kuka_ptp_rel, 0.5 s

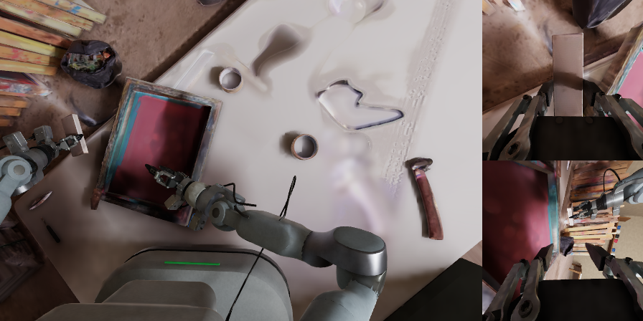R joints -39 58 -61 85 -64 -13 13, 316 136 230, 45 82 -34, 5 36 93, 64. L joints 64 -35 -1 -76 -84 28 -15, 420 460 139, 42 -1 -91, 29 -95 15, 50. Camera 299 -198 1147, 4 7 -100, 0 -100 -7

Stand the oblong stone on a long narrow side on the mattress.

R: PTP_REL {A1 0.31, A2 1.69, A3 0.18, A4 -1.75, A5 0.24, A6 0.37, A7 -0.13}
R: GRIP(64.7)
L: PTP_REL {A1 -0.42, A2 5.51, A3 7.72, A4 -2.94, A5 12.19, A6 -4.27, A7 17.88}
L: GRIP(33.6)
